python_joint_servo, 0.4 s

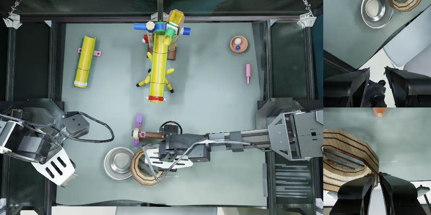R joints 7 22 3 29 60 89, -158 -22 76, -44 4 -90, -8 -100 0, 4. L joints -5 -27 20 -25 88 -57, -116 245 281, -42 -10 -90, -58 -74 35, 21. Camera 3 -2 854, 7 0 -100, 0 -100 0
right.servo_j([0.115, 0.386, 0.060, 0.505, 1.055, 1.555])
right.gripper.move(0.004)
left.servo_j([-0.094, -0.474, 0.348, -0.430, 1.535, -0.990])
left.gripper.move(0.021)

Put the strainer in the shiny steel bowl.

right.servo_j([0.119, 0.383, 0.067, 0.505, 1.046, 1.552])
right.gripper.move(0.019)
